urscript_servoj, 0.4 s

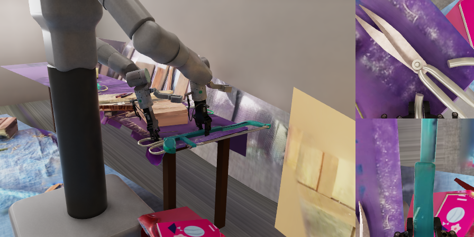R joints 19 44 -47 -83 94 48 -44, 376 -306 64, 17 -2 -99, -6 -100 1, 29. L joints -31 -5 87 -64 -78 44 44, 254 -152 15, 19 -20 -96, -72 -69 0, 12. Camera -376 -1157 500, 56 76 -32, 81 -59 0
servoj([0.3390, 0.7651, -0.8217, -1.4503, 1.6474, 0.8436, -0.7654]) # right
rq_move(150) # right
servoj([-0.5373, -0.0788, 1.5229, -1.1105, -1.3563, 0.7761, 0.7740]) # left
rq_move(210) # left

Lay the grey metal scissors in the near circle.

rq_move(255) # right
servoj([-0.5353, -0.0343, 1.4754, -1.2432, -1.4224, 0.8360, 0.8891]) # left
rq_move(255) # left
